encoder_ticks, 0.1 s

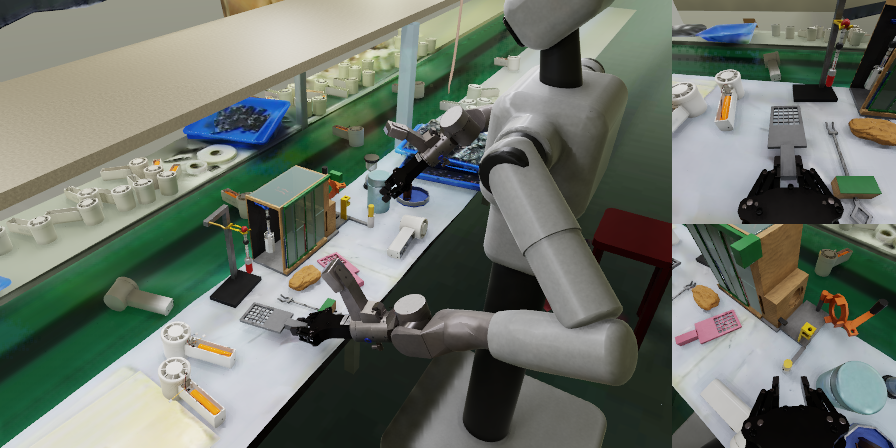R joints 31 56 -59 -129 73 44 -32, 380 -70 100, 53 45 -72, 64 -77 0, 29. L joints 56 33 -9 -119 -36 -4 17, 321 397 35, 91 14 -38, 16 -99 2, 20. Camera -187 1022 825, 46 -69 -56, -84 -55 -1
2404,2683,1372,585,2883,2548,1685,29,2685,2424,1941,691,1640,1998,2237,20

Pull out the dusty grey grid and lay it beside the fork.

2404,2683,1372,585,2883,2548,1685,30,2648,2414,1976,746,1665,1974,2241,0
